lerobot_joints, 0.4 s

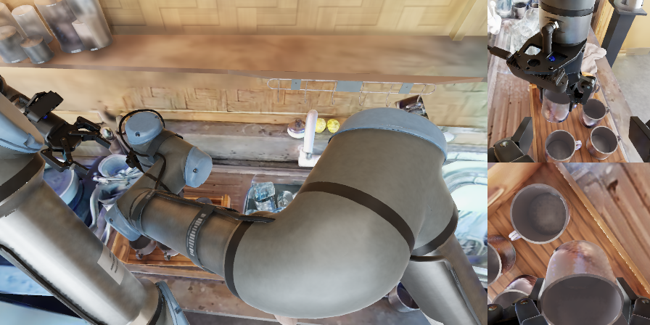R joints -28 -133 -80 -55 93 6, 446 292 124, -2 6 -100, 83 -56 -5, 68. L joints -43 -115 -86 -121 67 152, 455 436 294, -22 -80 -56, -98 16 15, 88. Camera 70 1 870, 57 10 -82, 11 -99 -5
{"right_j1.pos": -27.5, "right_j2.pos": -132.9, "right_j3.pos": -79.7, "right_j4.pos": -54.7, "right_j5.pos": 92.8, "right_j6.pos": 5.6, "right_grip.pos": 77, "left_j1.pos": -43.5, "left_j2.pos": -115.1, "left_j3.pos": -86.4, "left_j4.pos": -121.3, "left_j5.pos": 66.7, "left_j6.pos": 152.2, "left_grip.pos": 100}

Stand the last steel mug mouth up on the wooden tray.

{"right_j1.pos": -27.4, "right_j2.pos": -142.8, "right_j3.pos": -61.9, "right_j4.pos": -78.0, "right_j5.pos": 92.7, "right_j6.pos": 8.2, "right_grip.pos": 41, "left_j1.pos": -43.2, "left_j2.pos": -115.3, "left_j3.pos": -85.8, "left_j4.pos": -121.8, "left_j5.pos": 67.0, "left_j6.pos": 152.4, "left_grip.pos": 100}
